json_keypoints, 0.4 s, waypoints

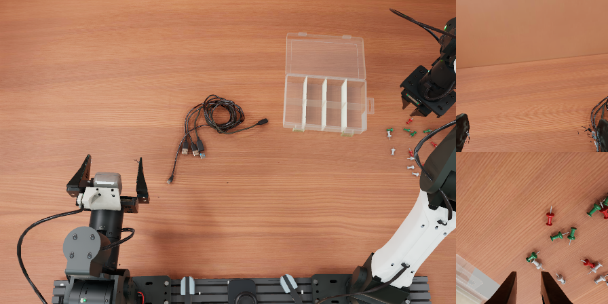R 389 -389 79, -3 2 -100, -73 -68 0, 18. L 244 240 174, 100 -3 -9, -4 -99 -13, 93. Camera 43 19 881, 30 1 -96, -1 -100 -1
{"right": {"points": [391.9, -391.4, 198.5, 403.0, -375.7, 78.5, 374.7, -401.8, 78.6]}, "left": {"points": [124.7, 243.5, 184.1, 241.8, 183.7, 166.2, 246.6, 295.9, 181.0]}}

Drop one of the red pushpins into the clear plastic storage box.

{"right": {"points": [392.6, -402.1, 190.5, 404.3, -388.8, 70.4, 376.6, -414.0, 70.7]}}
